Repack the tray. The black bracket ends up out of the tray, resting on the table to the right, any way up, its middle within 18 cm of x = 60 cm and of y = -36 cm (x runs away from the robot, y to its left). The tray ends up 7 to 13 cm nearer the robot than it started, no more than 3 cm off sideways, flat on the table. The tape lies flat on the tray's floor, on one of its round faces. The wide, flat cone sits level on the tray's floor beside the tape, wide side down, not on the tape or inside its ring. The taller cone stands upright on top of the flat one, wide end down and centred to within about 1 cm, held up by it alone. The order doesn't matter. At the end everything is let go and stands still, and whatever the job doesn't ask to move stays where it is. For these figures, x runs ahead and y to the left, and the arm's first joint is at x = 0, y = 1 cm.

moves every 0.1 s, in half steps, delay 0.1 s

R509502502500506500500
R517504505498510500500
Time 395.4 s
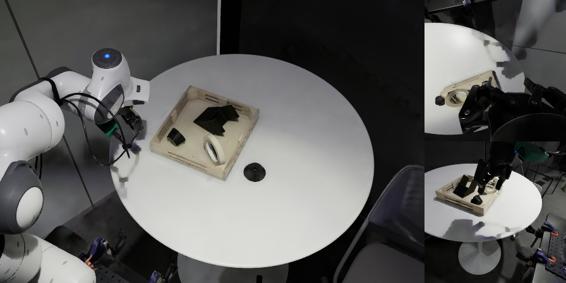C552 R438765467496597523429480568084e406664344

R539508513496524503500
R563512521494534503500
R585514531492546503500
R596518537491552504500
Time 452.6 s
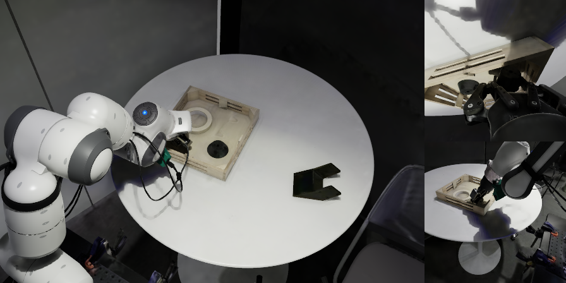C552 R477801483519588545423485561061e430675378

R534486484452464495490
R534490488452464495490
R535492490453464497490
R533494494453462497490
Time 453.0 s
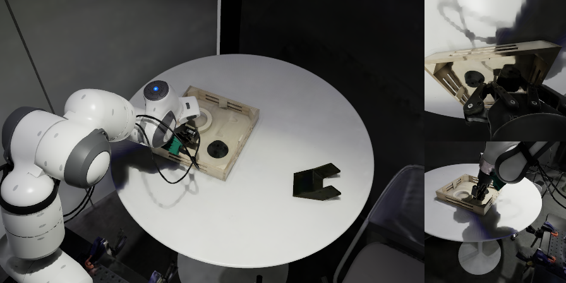C552 R482799480516595526414500551061e430674377

R532500498453462499490
R533504500453462499490
R531508502453462499490
R530508507453462500490
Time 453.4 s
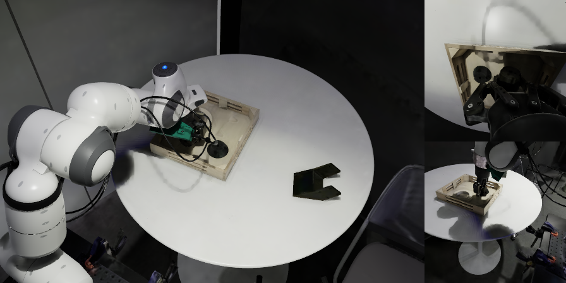C552 R487797477516599506407513535061e432676379

R528508507451462501490
R528506509451462501490
R528506509451462501490
R528506509451462501490
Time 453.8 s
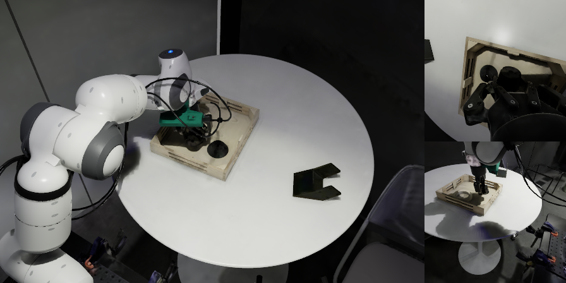C552 R493796475519597483403522513061e435682387

R528506509452462503490
R526506509452462503490
R526506509452464503490
R526506509452464503490
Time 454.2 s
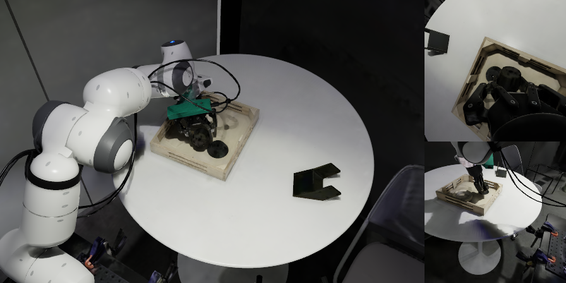C552 R498795473526590465403525492061e437689395

R526506509452464503490
R524506510450464505490
R524506508450464505490
R524506508450464505490
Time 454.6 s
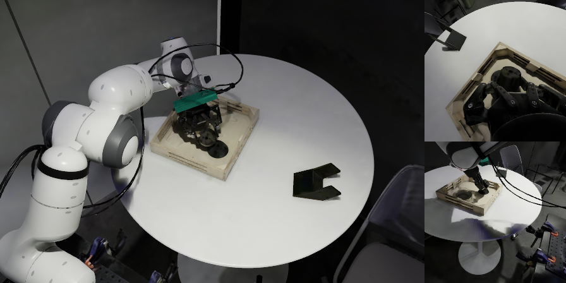C552 R503794472535579450407523472061e437697402

R524508508450464505490
R521508506450464505490
R521506506450466505490
R519508505452468505490
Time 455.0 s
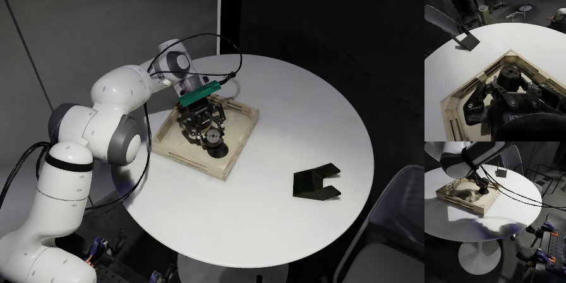C552 R508793471544567440413517454061e437705408

R517510505454472506490
R509512504465478507490
R503516506471482507490
R501520504477486508490
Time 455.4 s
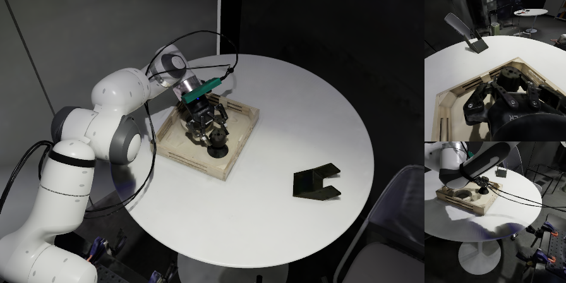C552 R512793471554553435420508440061e435712412

R496520503481490510490
R492522503485492509490
R491524504488496510490
R489522504490496510490
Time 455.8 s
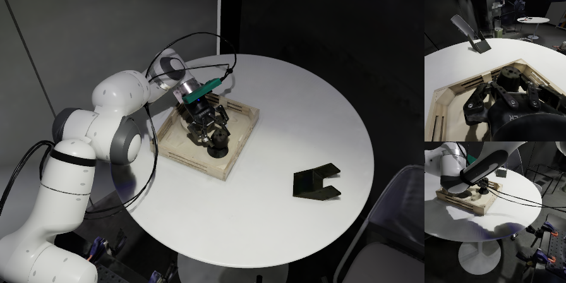C552 R513794471556550434422505438061e435714414

R489518504492498510490
R486516503494498509490
R486512503494498509490
R486512503494498509490
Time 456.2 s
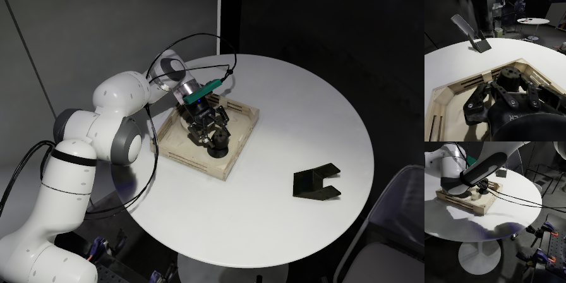C552 R514795471556550434422505437061e435715414

R486512503494498509490
R486512503494498509490
R486514501494498509490
R486514501494498509490
R486514501493498507490
R486512501495498507490
R488510500495500507490
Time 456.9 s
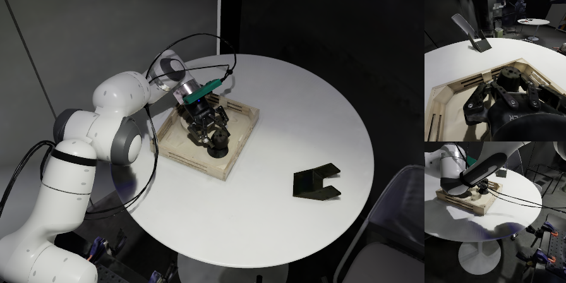C552 R513795472556550434423503437061e435715414

R488510500495500507490
R490510500495500507490
R490510502495500507490
R490510502495500507490
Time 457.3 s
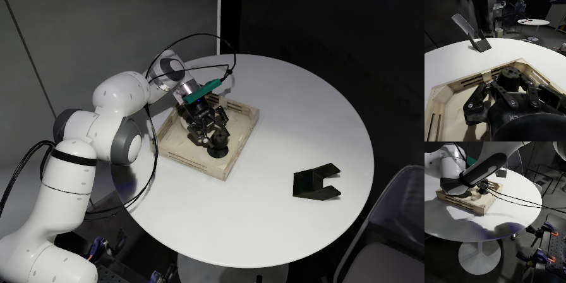C552 R513795471556549434423502436061e435715414

R490510502497500507490
R490510502
R490508500
R490508500
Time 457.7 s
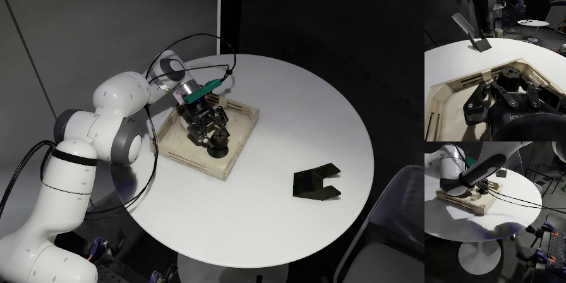C552 R513795472556549433423502436061e435716415

R490508500
R490508500
R490508500
R490508500
R492508499
R494506499
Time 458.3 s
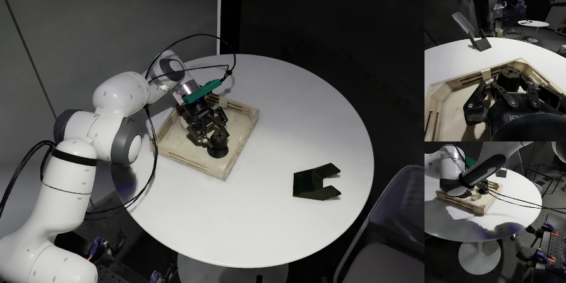C552 R512796472556549433423500436061e435716415

R496502501
hold
hold
hold
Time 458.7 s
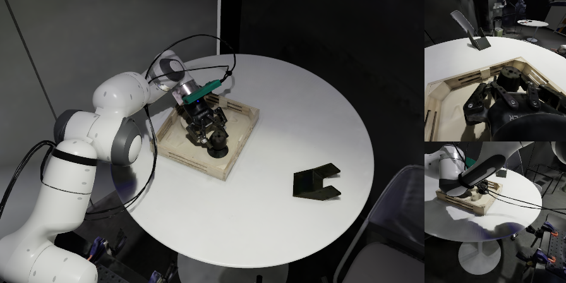C552 R512796472555550433423499436061e435717415

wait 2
R500504500
R500508500
R502514500
R502518500
R502518502
R502518502
